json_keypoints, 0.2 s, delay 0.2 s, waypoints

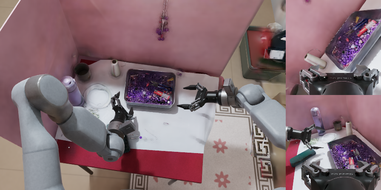R 531 -148 154, 16 85 -50, 94 -29 -19, 102. L 524 97 91, 88 -8 -48, -42 -60 -68, 101. Camera 60 2 1151, 42 1 -91, 8 -100 2
{"right": {"points": [511.3, -250.0, 213.5, 474.0, -130.1, 165.3, 588.0, -165.8, 141.9]}, "left": {"points": [419.0, 106.0, 148.6, 498.3, 60.7, 50.0, 549.7, 133.1, 132.6]}}

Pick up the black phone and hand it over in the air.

{"right": {"points": [488.6, -273.6, 199.9, 459.3, -143.4, 182.8, 571.4, -179.2, 151.7]}, "left": {"points": [392.2, 112.6, 152.5, 451.9, 69.5, 39.8, 524.5, 111.3, 128.2]}}
